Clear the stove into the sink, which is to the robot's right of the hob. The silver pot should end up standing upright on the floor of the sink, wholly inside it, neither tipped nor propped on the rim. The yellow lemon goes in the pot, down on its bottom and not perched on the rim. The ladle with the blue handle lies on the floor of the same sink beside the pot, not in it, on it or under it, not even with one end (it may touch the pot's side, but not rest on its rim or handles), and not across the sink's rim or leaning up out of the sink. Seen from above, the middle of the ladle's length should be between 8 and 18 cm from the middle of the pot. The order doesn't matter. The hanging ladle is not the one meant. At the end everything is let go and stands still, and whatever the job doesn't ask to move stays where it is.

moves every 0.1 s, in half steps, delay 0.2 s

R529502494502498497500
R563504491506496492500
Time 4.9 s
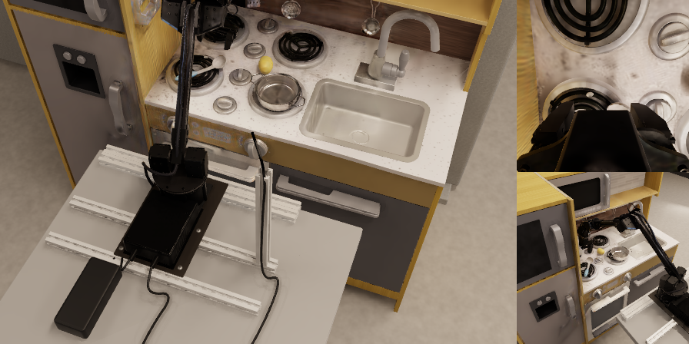C552 R477761548489599507406487530056

R556500493506498495500
R567500491509500491500
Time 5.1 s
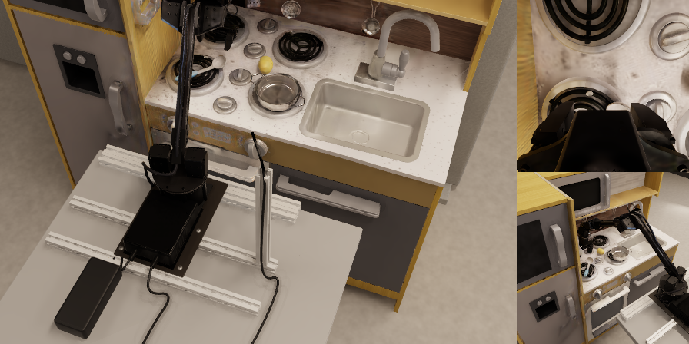C552 R478761547489599507405487528056

R584502489511498488500
R584502489511498488500
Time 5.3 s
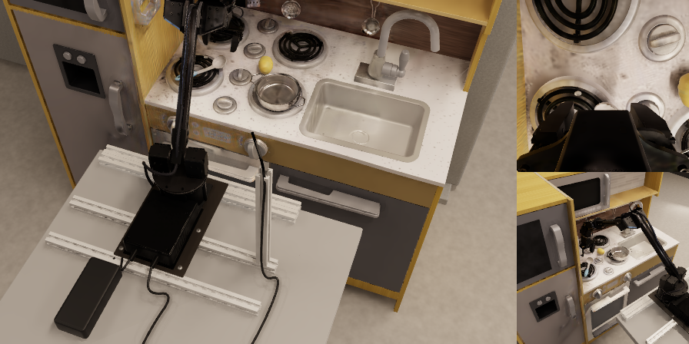C552 R482761546491599509404489525056

R581502489510500490500
R573502488509500491500
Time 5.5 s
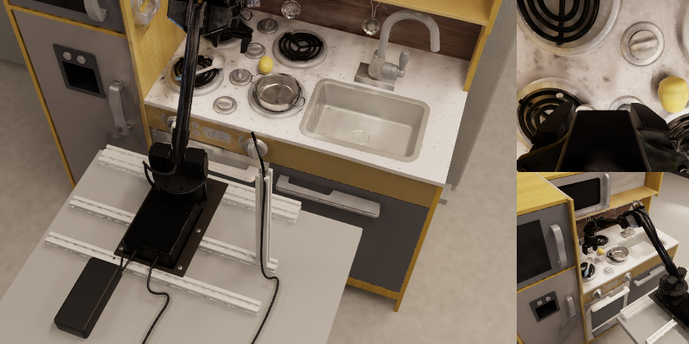C552 R488762545494599512403491523056

R561502490506500492500
R552502493506500492500
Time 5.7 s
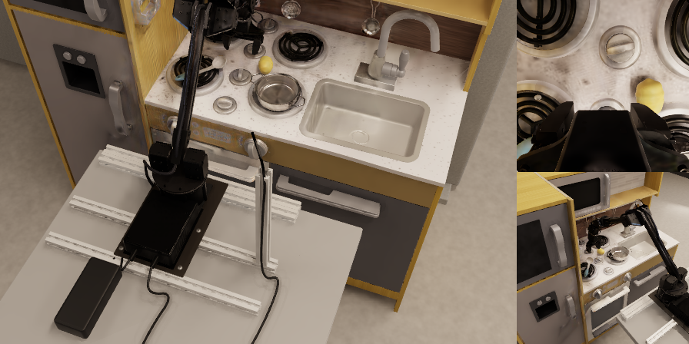C552 R494762544496599515402493521056

R543500494506500495500
R536500494505502496500
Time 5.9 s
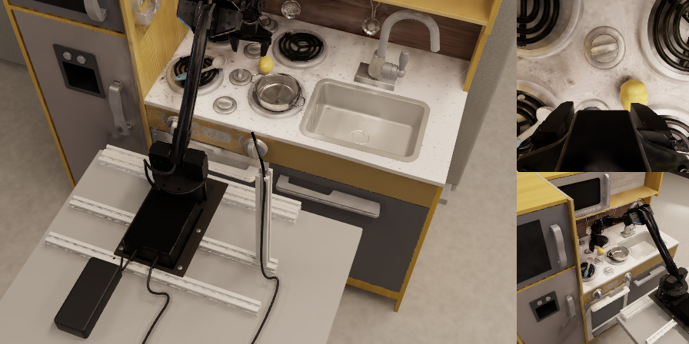C552 R498763544499599516402495520056

R531504498
R526508499
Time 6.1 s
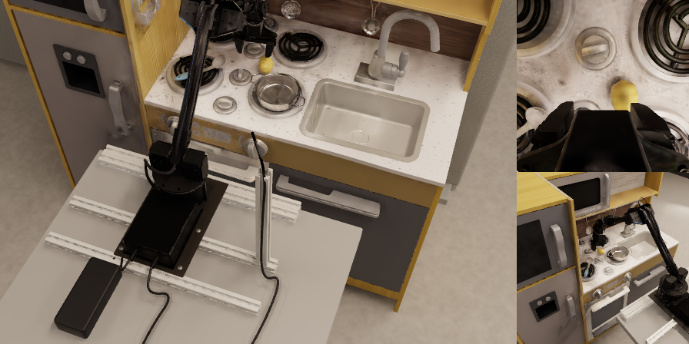C552 R501763543500599517402496519056

R523510499502500497500
R524512500
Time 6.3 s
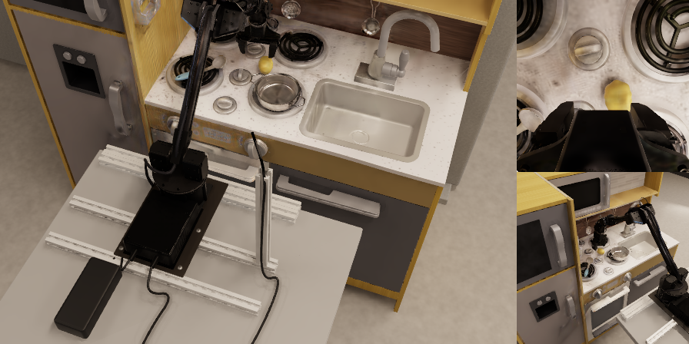C552 R502763543500598518402496520056

R523514499
R520510499
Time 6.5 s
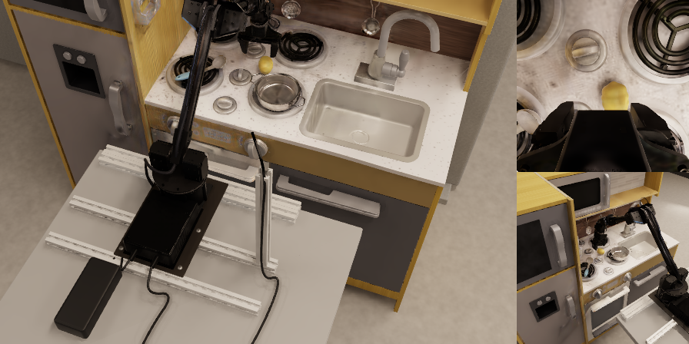C552 R503763543501598519402497519056

R517510497
R514506500
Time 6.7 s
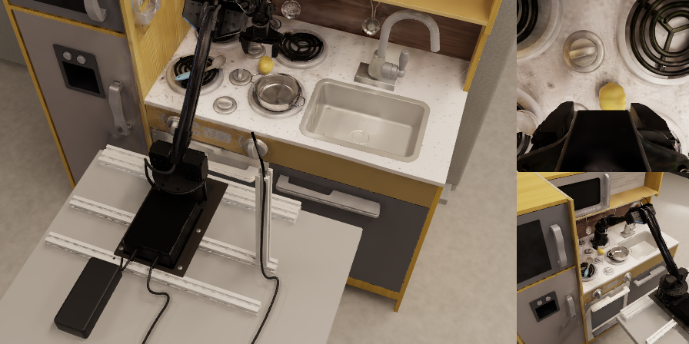C552 R504764543501598519402497519056

R513506499
R511506498
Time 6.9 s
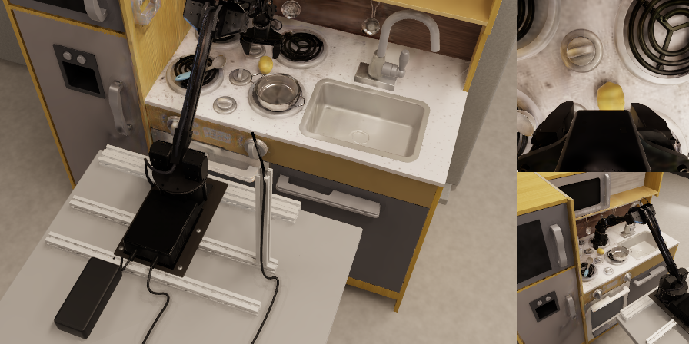C552 R504764543501598519402497519056

R510504500
R507502500
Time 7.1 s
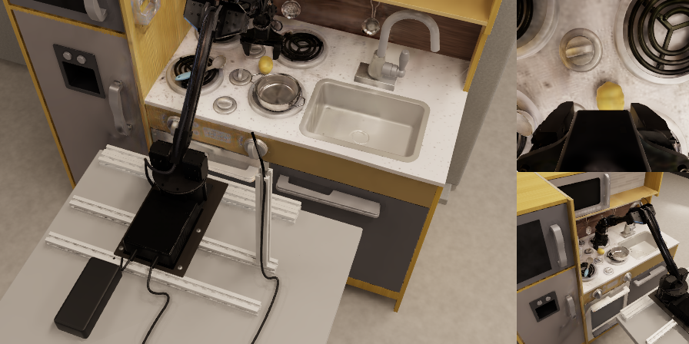C552 R505765543501598519402497520056

R504500501
hold
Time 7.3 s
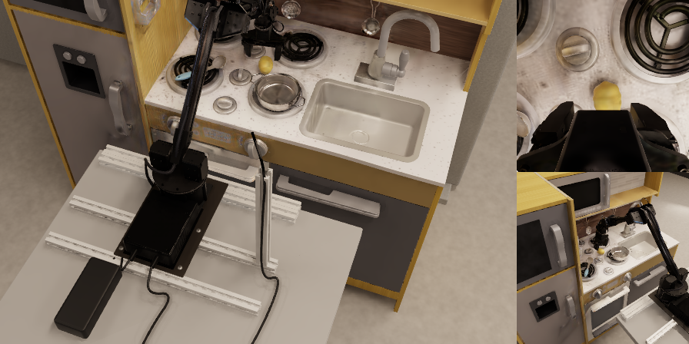C552 R506765542501598519402497520056

hold
hold
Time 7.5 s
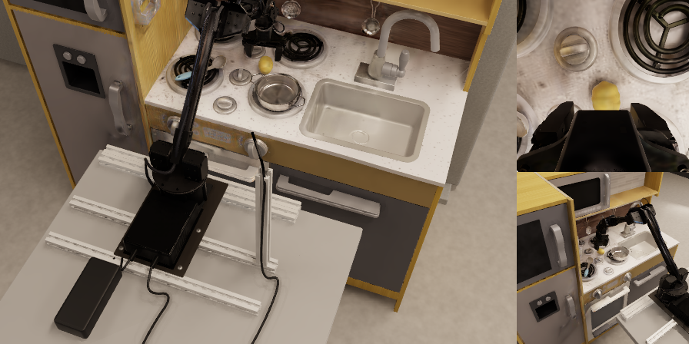C552 R506765542501598519402497520056

R502520504503500500500
R507542505
R504548501
R501546498497500500500
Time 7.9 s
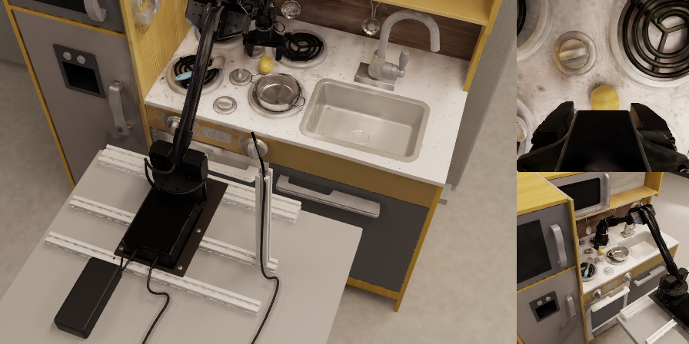C552 R506767543502598521402498520056

R500532500
R500524500
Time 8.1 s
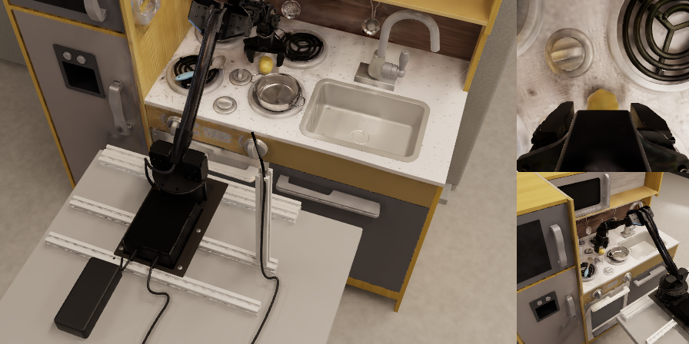C552 R507771543502598520402498520056

R500512500500500500460
R500506500500500500460
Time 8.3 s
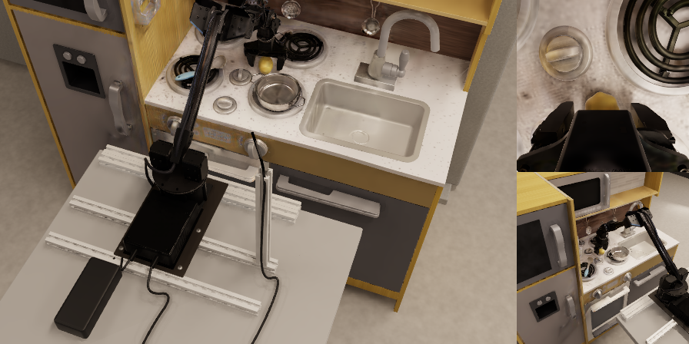C552 R507774543502598520402498520056

R500500500500500500460
R500500500500500500468
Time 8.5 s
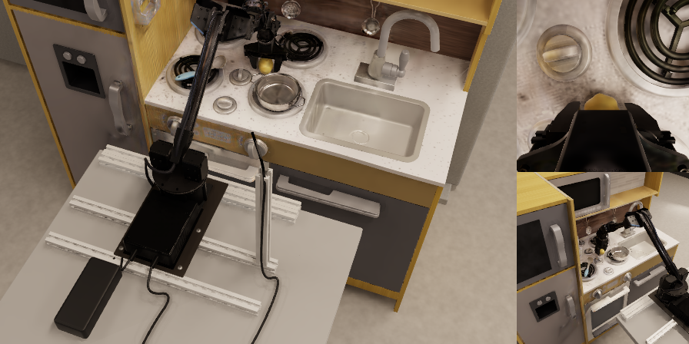C552 R507775543502598520402498520038

R500500500500500500469
R500500500500500500469
